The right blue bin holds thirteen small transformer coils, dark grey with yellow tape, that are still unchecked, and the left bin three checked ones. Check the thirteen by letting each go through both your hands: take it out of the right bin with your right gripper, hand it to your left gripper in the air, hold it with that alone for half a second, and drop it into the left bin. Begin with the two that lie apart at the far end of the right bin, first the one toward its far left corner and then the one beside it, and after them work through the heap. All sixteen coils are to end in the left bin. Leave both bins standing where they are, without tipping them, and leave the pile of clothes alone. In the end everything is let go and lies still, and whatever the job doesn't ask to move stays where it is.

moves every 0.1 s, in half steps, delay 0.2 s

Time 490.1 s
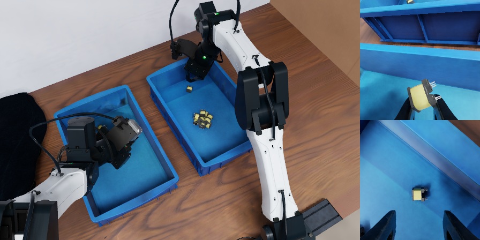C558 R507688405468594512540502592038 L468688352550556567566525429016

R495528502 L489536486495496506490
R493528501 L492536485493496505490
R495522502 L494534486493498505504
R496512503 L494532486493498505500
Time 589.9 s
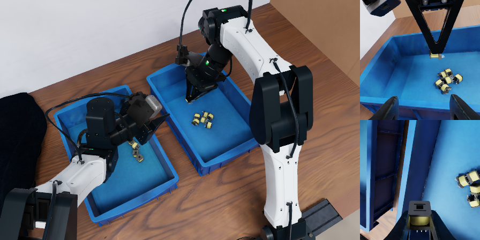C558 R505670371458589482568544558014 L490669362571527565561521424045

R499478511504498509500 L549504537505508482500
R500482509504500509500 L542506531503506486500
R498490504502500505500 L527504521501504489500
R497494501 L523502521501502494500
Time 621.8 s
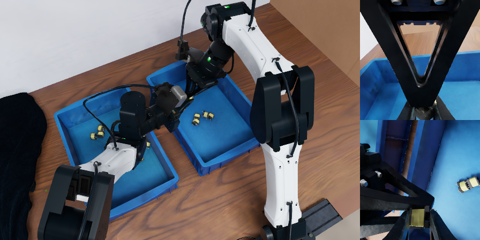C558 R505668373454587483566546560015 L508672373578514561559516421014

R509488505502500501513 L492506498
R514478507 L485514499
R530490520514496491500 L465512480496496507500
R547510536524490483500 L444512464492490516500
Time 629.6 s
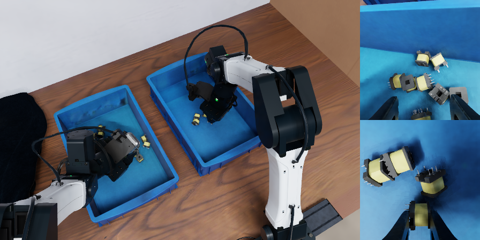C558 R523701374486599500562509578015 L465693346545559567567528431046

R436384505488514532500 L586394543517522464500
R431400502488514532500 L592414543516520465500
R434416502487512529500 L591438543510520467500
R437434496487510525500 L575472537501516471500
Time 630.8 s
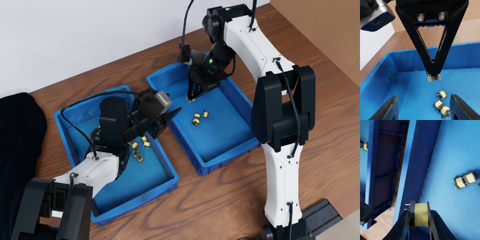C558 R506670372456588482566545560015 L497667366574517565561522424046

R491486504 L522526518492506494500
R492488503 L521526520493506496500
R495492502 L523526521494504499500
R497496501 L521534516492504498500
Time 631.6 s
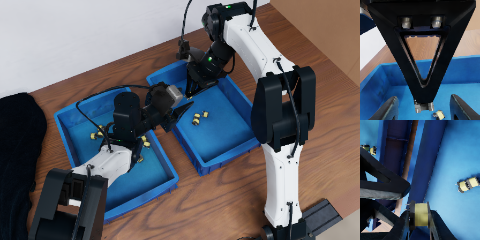C558 R505668373453587483565547560015 L505667371578512562559519422046

L506536514493500501500
L502534513493500501500
L501534512493500501500
L499534511493500501500
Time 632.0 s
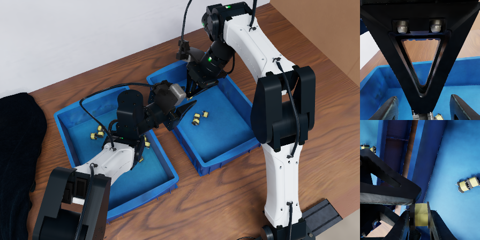C558 R505668373454587483565547560015 L507667372578512561558519421046

L499534511493498501500
L499532506493498501500
L500518504
L500502504
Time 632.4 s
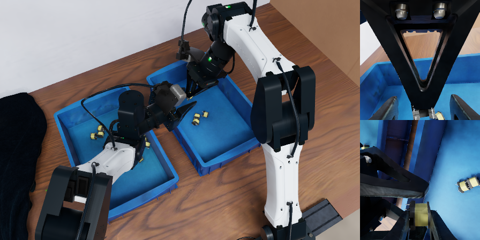C558 R505668373454587483565547560015 L507670372578514561558518421046

L500496504
hold
hold
hold
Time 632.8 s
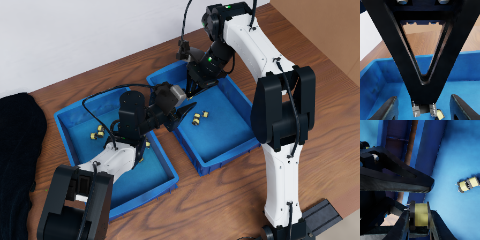C558 R505668373454587483565547560015 L507671373578514561559517421046

hold
L501502498500500500464
L501502498500500500464
L501502498500500500483
L501502498
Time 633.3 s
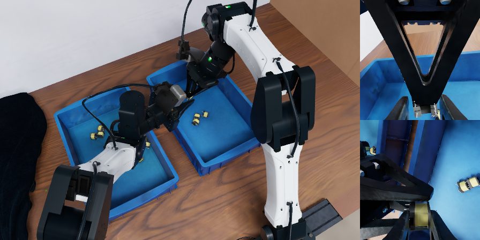C558 R505668373454587483565547560015 L507671373578514561559517421021

hold
hold
L501502498500502500506
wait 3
R500500500500500500516 L498504499
R501498498500500500516 L498504499
R508490502500500500510 L491510500
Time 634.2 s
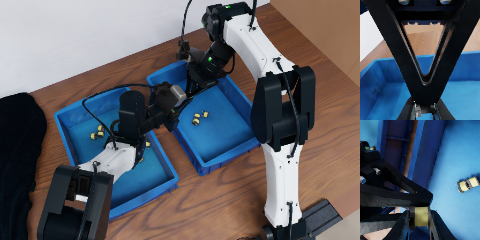C558 R505668373454587483565547560018 L507672373578514561559517421014

R515480506 L482512500500498500500
R522488514506492492500 L461508480495494509500
R527502521513480484500 L442506461489490517500
R527512521513482484500 L442488465493490517500
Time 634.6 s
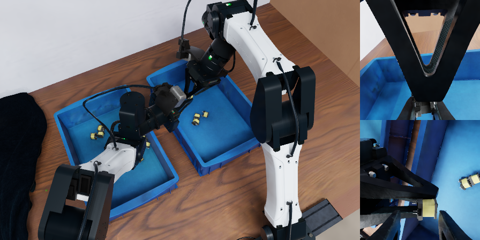C558 R505666372454587482565547559030 L507674373578515561559516421014

R530524520514480482500 L430434475510488516500
R531528518514480482500 L421434470509488518500
R533530519515478481500 L413442464505488521500
R532534521516476479500 L406446469505488521500
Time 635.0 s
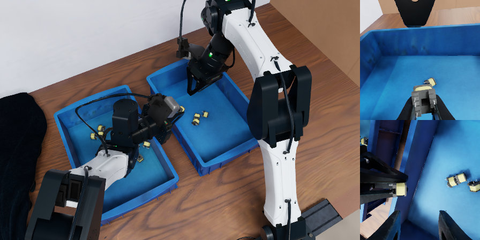C558 R508667375461591482563540567030 L500679366574528561561512421014

R530538520516476479500 L404454473507488522500
R529540522516476479500 L402462472506490523500
R525532513509482482500 L429464481509492518500
R522540505507482481500 L432476487509494518500
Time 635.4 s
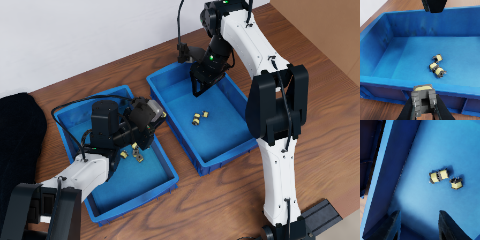C558 R512671377471595486558529576030 L486678360567539563564514424014

R521546504507480481500 L430494488506492519500
R521552502507478479500 L415508485502490522500
R517538498505482482500 L433496490504492518500
R517540498506480480500 L446504495504492518500
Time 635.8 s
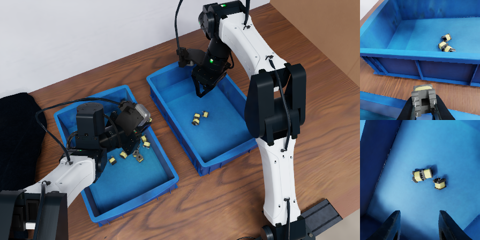C558 R514676380479597489554521582030 L476681358561546564565517426014

R519546499507478479500 L454520498502492522500
R519548499508478477500 L452536497498490521500
R518546496507478479500 L456550498495490522500
R516540495508480480500 L466560496493490521500
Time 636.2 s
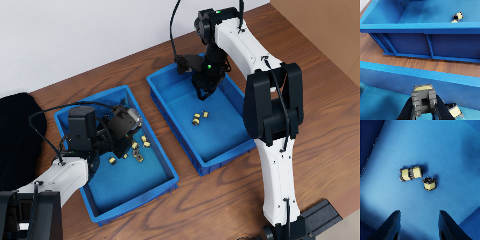C558 R516681381487599493548513587030 L470685358555551566566522428014

R517534493507482481500 L474562493491492518500
R515524492507484483500 L480552492492492516500
R514514494506486485500 L487542491494494512500
R512508495506490489500 L489532492494496511500
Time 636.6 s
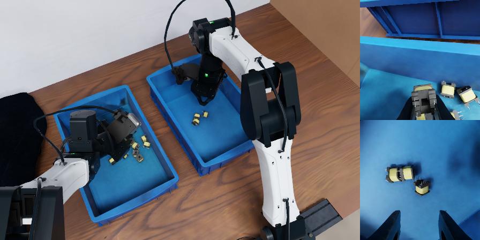C558 R517688381495600495540506591030 L466693359547558567568525431014

R510508494505492491500 L494524490495498509500
R508512493503494495500 L496514491497500505500
R508512493503496495500 L498508490
R506514492 L498508490
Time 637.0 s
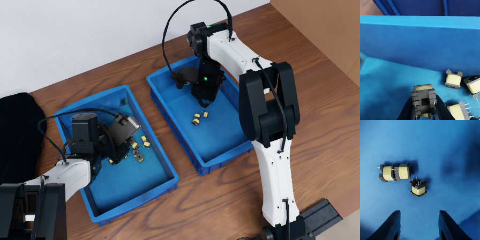C558 R518690381499600497537503593030 L464696359542561567569527432014

R507512490 L498508490
R506508492 L498508490
R506504492 L498506490
R506500492 L499504493
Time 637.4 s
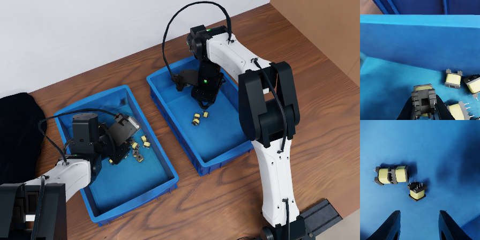C558 R518693381500600498537502593030 L464697358542561567568527432014

R505500491
R505500491 L500496500
R505500491 L499494502
R505496496 L499494502
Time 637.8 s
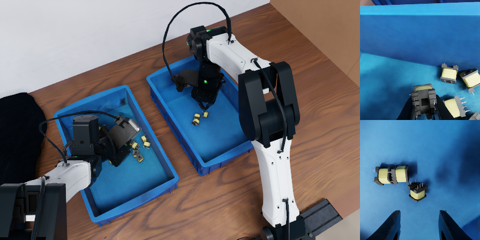C558 R518693381500600497537502593030 L464698357542562566568527432014

R503492499 L499494502
R501488503 L499494502
R500488500 L499494502
R500490500 L499494502
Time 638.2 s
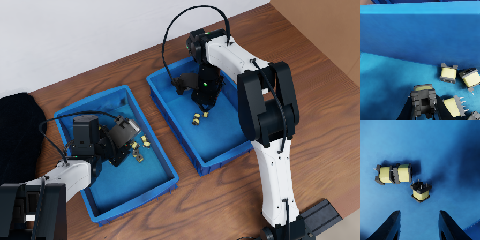C558 R518694380502600497536503593030 L464698357542563566568527431014

R499494502 L499494502
L501494503
L501494503
L501494503
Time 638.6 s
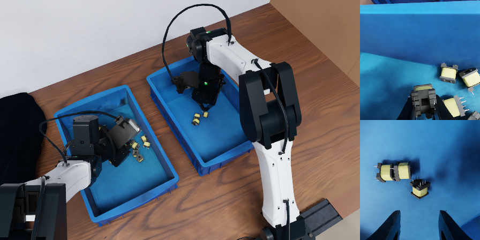C558 R518693380501600498535501594030 L464698357542563566568527431014

L499494502
L501494503
L501494503
L501494503
L499496502
L499496502
L501494503
L502496501
L499496502
L499496502
R501524498 L502496501502500501519
R501542498498500499500 L502496501502500501519
R504554488494500499500 L499496502502500501511
R507550483490500497500 L500496500
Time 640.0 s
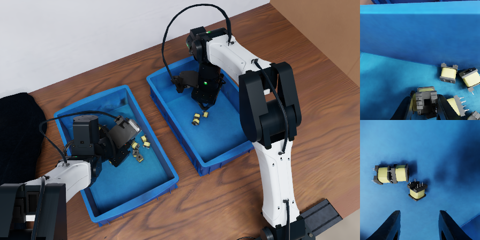C558 R518693382500600500535500594030 L464698357542563566568527431026

R507552483488500496500 L500496500
R506554485490500497500
R507558483490500497500
R508556480488500496500
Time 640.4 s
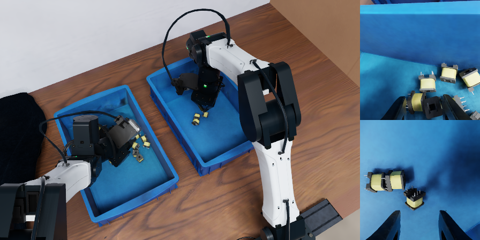C558 R518697382500600501535499594030 L464698357542563566568527432032

R507552481488500496500
R507550483490500497500
R507540486493500496500
R506528488493500496500
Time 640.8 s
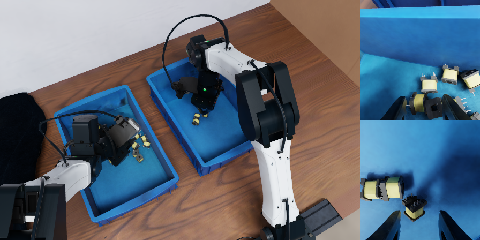C558 R518700382500600501535499594030 L464698358542562566568527432032

R506526488493500496500
R504526488492500498500
R505526487492500498500
R504524488492500498500
R506526489493500496500
R506526489493500496500
R506522489495500497500
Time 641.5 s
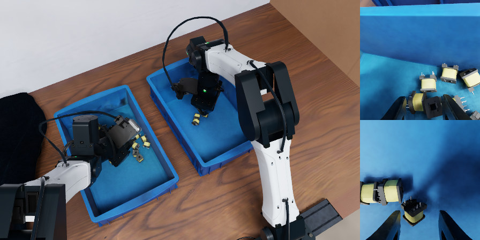C558 R518701382500600501535499594030 L464698357542562566568527432032

R505516491
R503508495
R501504498
hold
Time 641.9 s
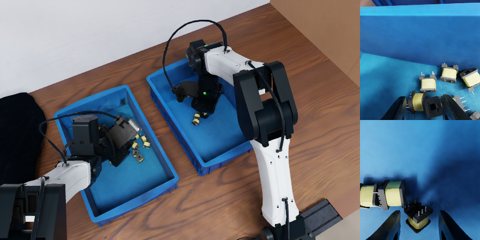C558 R518704381501600499535501594030 L464698357542562566568527432032

hold
hold
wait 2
R500500500500500500479 L500500500500500500514
R500500500498500499479 L500500500500500500514
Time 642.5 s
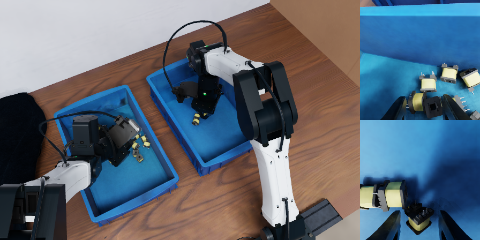C558 R518704380501600498535501594030 L464698357542562566568527432032

R500500500500500500490 L500500500500500500507
hold
hold
hold
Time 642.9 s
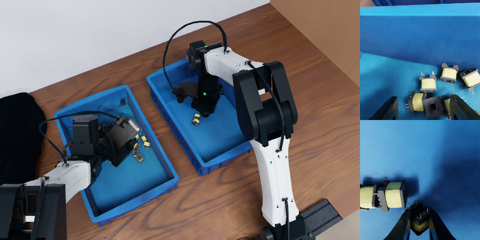C558 R518704380501600498535501594014 L464698357542562566568527432046

R502482501494510508506
R504464502489520517500
R494436503487528525500 L502466501505504491500
R488414514490536533500 L502434501510508480500
R475404509490540536500 L522404500515516472500
R462398503490540536500 L539392498515520467500
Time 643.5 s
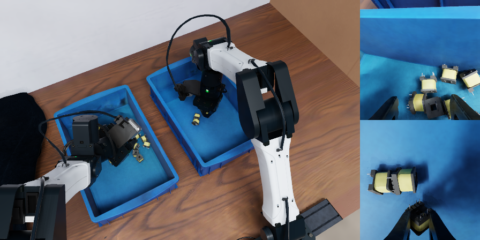C558 R519700378497599490541510591014 L464696357543561567567528432046

R453394496490540537500 L557398498512520464500
R447388493491540538500 L573402502512520464500
R452392493495540536500 L584420508510518464500
R455392495496538534500 L596436511509518466500
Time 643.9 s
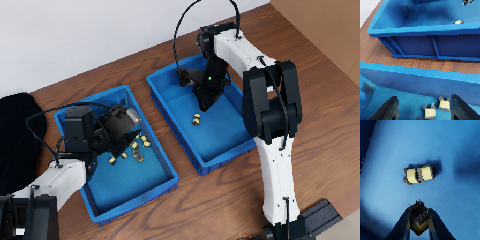C558 R515689376483597481553525581014 L470680358555548569565527429046

R461394498500534531500 L587450514505516469500
R462396499500532531500 L580472524503514472500
R464400495498532530500 L578496532500514473500
R467404494499530529500 L575520534495512475500
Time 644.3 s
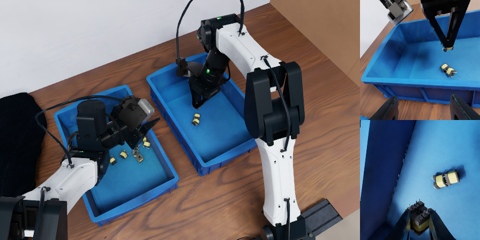C558 R510681373469593478562537570014 L484668360566532568563526427046

R476418499502522522500 L569544536492512476500
R486430502505516516500 L560544536491512478500
R491442504507510513500 L550542535492512480500
R493446505508508511500 L541538530493510483500
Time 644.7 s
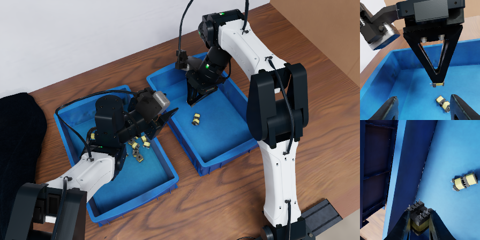C558 R506675372460589478565545561014 L496666365573519565561524425046

R495446506510508512500 L527534521493508487500
R495446506510506512500 L524536519489506492500
R496452507509506509500 L521534520489504494500
R499468506506504505500 L523534521490504497500
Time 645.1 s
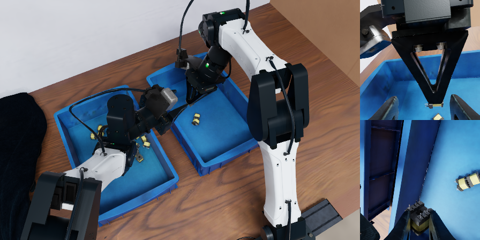C558 R505673372457588479566546559014 L501667369576513563560521423046

R501490503 L519540519490504497500
L518544518489502499500
R503504499 L515546519489500499500
R503504499 L516544522489500499500
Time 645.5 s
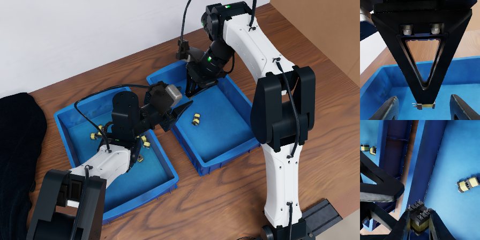C558 R505667373454587483565546560014 L505666370578512562559521422046

R501504498 L512542520489500499500
R500504500 L505544516489500499500
R500504500 L500542513489498499500
R500504500 L500542513489498499500
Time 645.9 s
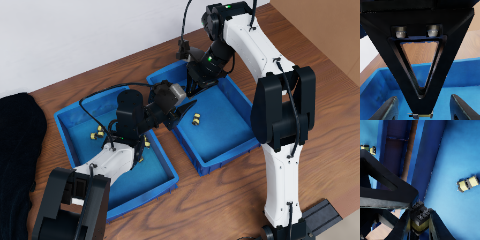C558 R505667373454587483566546560014 L507666371579512561558521421046

R500504500 L500542513489498499500
R500504500 L500542513489498499500
R500504500 L498538508491498500500
R500504500 L499522506494498499500
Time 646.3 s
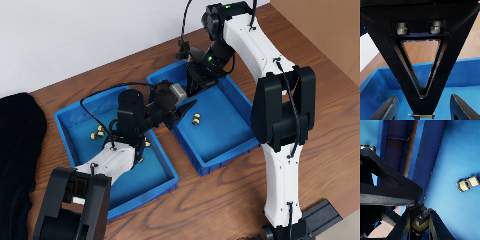C558 R505667373454587483566546560014 L507668372579512561558519421046

R500504500 L498504504
R500504500 L498496504
R500504500
hold
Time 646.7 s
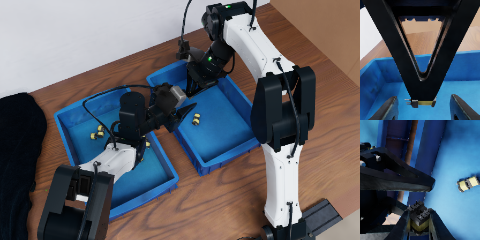C558 R505667373454587483566546560014 L507672373578514561559516421046

hold
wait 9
L501500498500500500464
L500500500500500500464
L500500500500500500483
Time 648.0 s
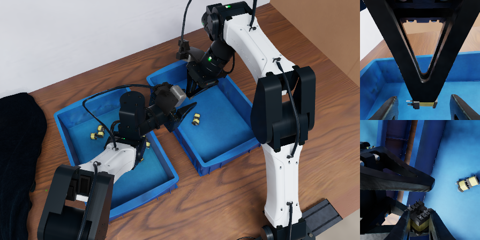C558 R505667373454587483566546560014 L507672373578514561559516421037

L500500500500500500495
L500500500500500500495
L500500500500500500495
L500500500500500500505
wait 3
R500502500500500500525
R500500500500500500525 L500502500
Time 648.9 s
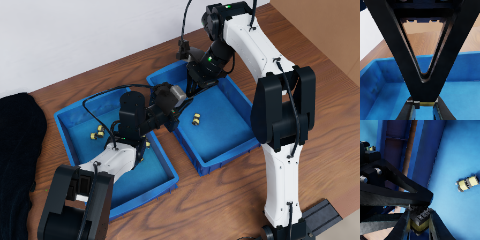C558 R505667373454587483566546560014 L507672373578514561559516421015

R506492501500500500513 L491508500
R512482504 L484516501
R517484511497512494500 L465514480495496509500
R521488524498524487500 L443512462490490520500
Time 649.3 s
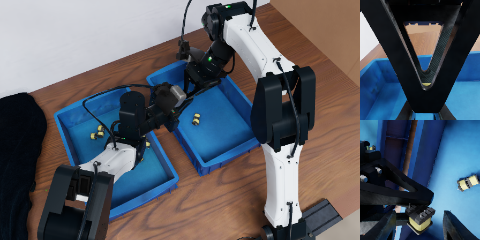C558 R505667372454587482566547559037 L507672373578514561559516421015

R518494521498524487500 L442502463493490519500
R517504520497526485500 L434450466507490517500
R515508519495528484500 L430432461510490516500
R515512519496530482500 L424442451506490519500
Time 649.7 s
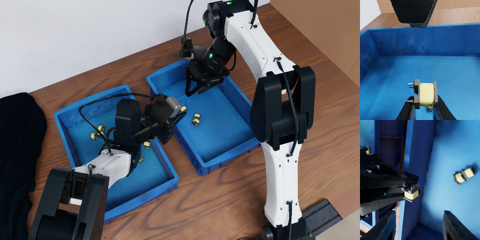C558 R507667373458589483572545552037 L501680367575527561560511421015

R512516520496530482500 L421456448505490521500
R510516519496532482500 L420468445502490522500
R510522519494532481500 L421476443501490523500
R507516513497524485500 L443474462507494517500
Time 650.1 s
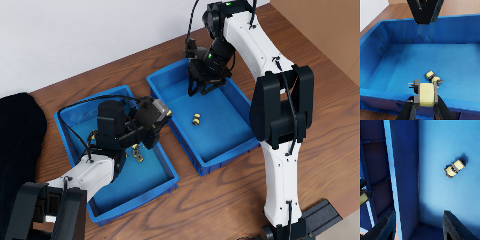C558 R509669375463592484583540540037 L491676360568536564563514424015

R503518511497524485500 L447486463507494517500
R501518512497524485500 L444508455502492517500
R500526509493528483500 L435524448498490521500
R500532509492530480500 L439536457497490523500
